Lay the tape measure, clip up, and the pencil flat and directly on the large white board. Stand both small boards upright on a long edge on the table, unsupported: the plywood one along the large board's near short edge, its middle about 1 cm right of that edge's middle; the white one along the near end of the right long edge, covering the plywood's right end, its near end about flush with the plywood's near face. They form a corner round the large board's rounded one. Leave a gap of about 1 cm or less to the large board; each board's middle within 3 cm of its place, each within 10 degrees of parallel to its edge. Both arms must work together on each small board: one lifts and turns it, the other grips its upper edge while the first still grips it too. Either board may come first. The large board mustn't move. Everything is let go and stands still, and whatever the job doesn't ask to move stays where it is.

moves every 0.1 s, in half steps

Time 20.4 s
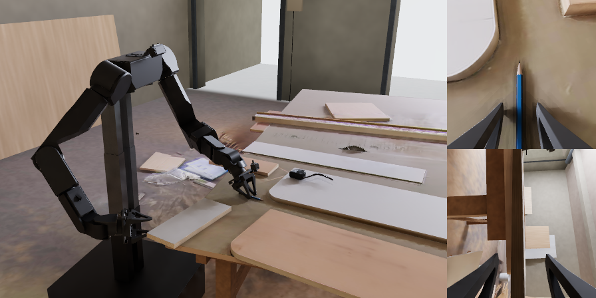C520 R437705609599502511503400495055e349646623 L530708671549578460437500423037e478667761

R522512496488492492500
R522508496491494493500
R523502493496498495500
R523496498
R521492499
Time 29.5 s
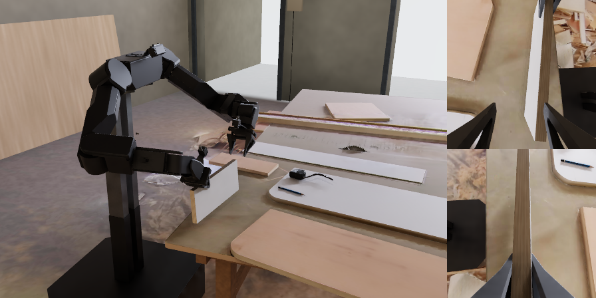C520 R485677630538571559587493452018e397625595 L513661664477581447408500540054e510633764

R526484501506502504490 L485498499505512496500
R523486498506502504490 L489498500503508497500
R520488501506500504490 L485504499506508498500
R522488502506502504490 L481502496506510498500e511474489
R520486501505502502490 L488498496503508497500e512470491
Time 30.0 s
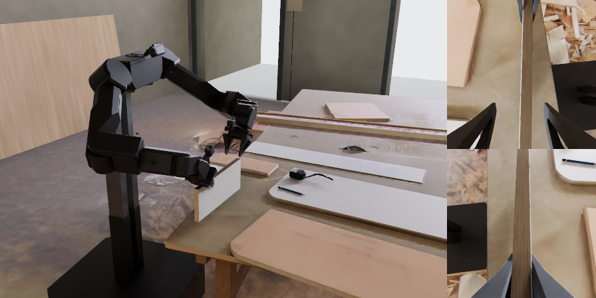C520 R488676631533571562588501452018e402624595 L509661663473583451412499547054e511629762

R515488499 L500498500502504495500
R511488496 L504500505
R510486498 L502504506
R511486500 L502504506
R511486500 L502502506
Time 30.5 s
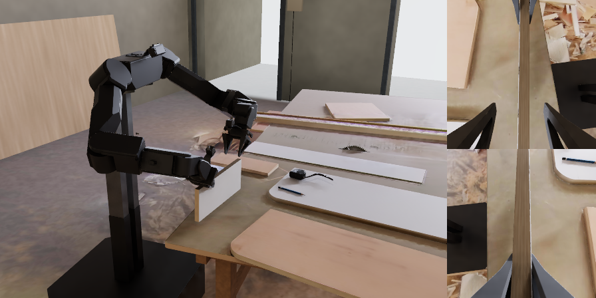C520 R489676631533571562587502451018e403624595 L508660663473583451412500548054e512627762

R510486498 L503500503
R508490499 L505498502
R506494498 L505500502
L503500503
L503502503
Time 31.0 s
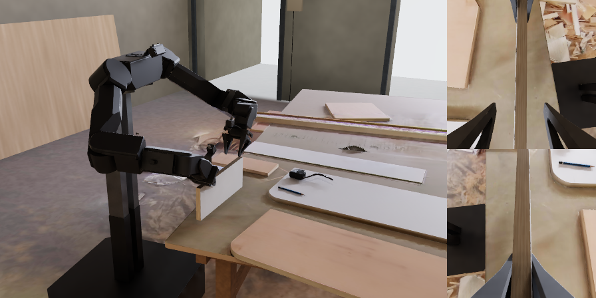C520 R490675631534571562587501451018e404624595 L509660663474583451412500548054e512627762

L503500503
hold
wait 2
L495528491
L492550484
L485562482
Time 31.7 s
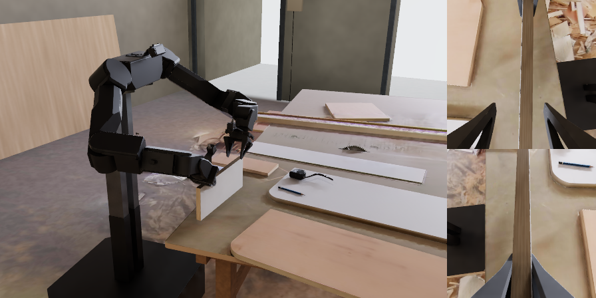C520 R490675631534570562587501451018e404624595 L510665663476584450412503547054e512628761

L477546485502502506500
L478532483502502506500
L485526482
L485530482
L480530486
